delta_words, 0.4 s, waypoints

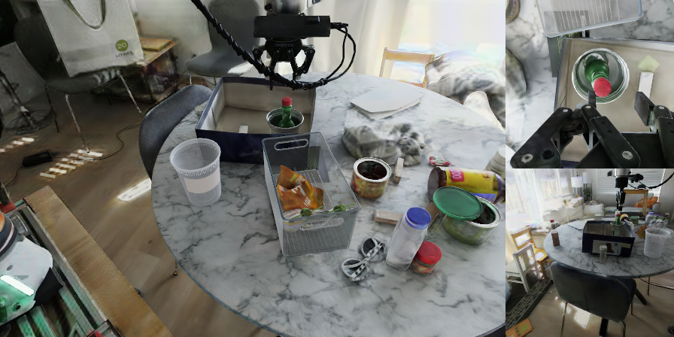R 52 349 672, -2 100 -1, -100 -2 8, 50. Camera 569, -4 68 74, 100 6 0

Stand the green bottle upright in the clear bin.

R right 10 up 10 near 3 ccw 1 open 1
